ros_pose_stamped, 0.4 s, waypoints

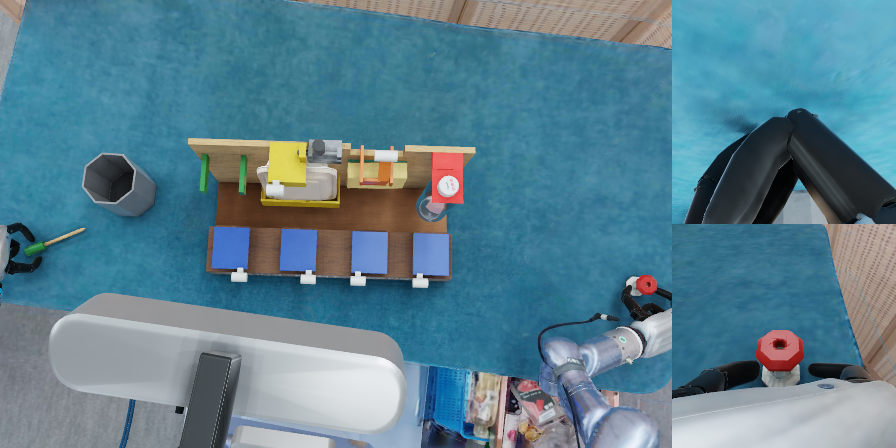R 381 -593 28, 88 7 -47, 8 -100 0, 41, tips -18 91 121, -34 121 144, -35 76 91, -47 74 74, -60 69 60. L 279 559 8, 29 -44 -85, 84 54 0, 32, tips 9 94 120, 30 116 146, 31 83 91, 43 85 73, 56 79 58. Camera 228 -37 1107, 17 3 -98, 16 -99 0
right_pose: {position: {x: 0.3806, y: -0.5932, z: 0.0279}, orientation: {x: -0.857, y: -0.034, z: -0.513, w: 0.022}}
right_gripper: {position: 0.0412}
right_thumb: {thumb_x: -0.0177, thumb_y: 0.0906, thumb_z: 0.1206}
right_index: {index_x: -0.0340, index_y: 0.1206, index_z: 0.1442}
right_middle: {middle_x: -0.0347, middle_y: 0.0763, middle_z: 0.0909}
right_ring: {ring_x: -0.0471, ring_y: 0.0742, ring_z: 0.0744}
right_little: {little_x: -0.0605, little_y: 0.0694, little_z: 0.0600}
left_pose: {position: {x: 0.2788, y: 0.5593, z: 0.0076}, orientation: {x: 0.463, y: 0.842, z: -0.130, w: 0.242}}
left_gripper: {position: 0.0323}
left_thumb: {thumb_x: 0.0092, thumb_y: 0.0936, thumb_z: 0.1202}
left_index: {index_x: 0.0300, index_y: 0.1162, index_z: 0.1463}
left_middle: {middle_x: 0.0306, middle_y: 0.0833, middle_z: 0.0908}
left_ring: {ring_x: 0.0430, ring_y: 0.0846, ring_z: 0.0728}
left_little: {little_x: 0.0564, little_y: 0.0787, little_z: 0.0582}

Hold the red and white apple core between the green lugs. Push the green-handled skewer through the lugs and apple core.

right_pose: {position: {x: 0.3890, y: -0.5888, z: 0.0245}, orientation: {x: -0.857, y: -0.037, z: -0.513, w: 0.025}}
right_gripper: {position: 0.0000}
right_thumb: {thumb_x: -0.0141, thumb_y: 0.0954, thumb_z: 0.1105}
right_index: {index_x: -0.0328, index_y: 0.1080, index_z: 0.1397}
right_middle: {middle_x: -0.0347, middle_y: 0.0763, middle_z: 0.0908}
left_pose: {position: {x: 0.2798, y: 0.5575, z: 0.0069}, orientation: {x: 0.462, y: 0.842, z: -0.134, w: 0.245}}
left_gripper: {position: 0.0000}
left_thumb: {thumb_x: 0.0066, thumb_y: 0.0969, thumb_z: 0.1121}
left_index: {index_x: 0.0291, index_y: 0.1068, index_z: 0.1423}
